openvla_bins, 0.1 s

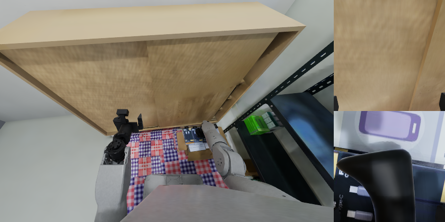R 406 218 1076, 34 44 83, 26 80 -53, 84. L -188 26 574, 1 -60 80, 100 1 0, 89. Base. Camera 932, 0 -53 -85

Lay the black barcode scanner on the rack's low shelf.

127 134 128 125 128 129 239 128 128 128 128 128 128 253 128 128 128
